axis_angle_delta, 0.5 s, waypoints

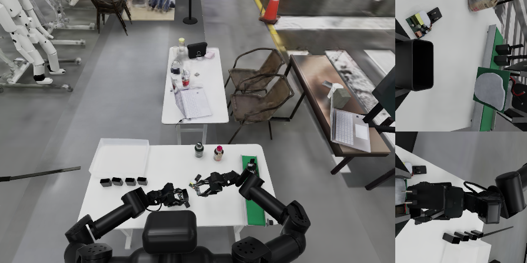R 399 -113 210, -8 84 -53, 98 18 13, 46. L 409 -21 94, 23 -83 -51, -96 -27 1, 55. Camera -62 -56 1307, 62 -4 -78, -3 -100 3

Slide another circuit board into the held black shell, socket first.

right position: -1.2 2.2 0.5; rotation: 0.69 0.52 -0.49 11.8; gripper: 0.0
left position: -1.4 -2.5 0.6; rotation: 0.00 -0.01 -1.00 7.8; gripper: 1.4
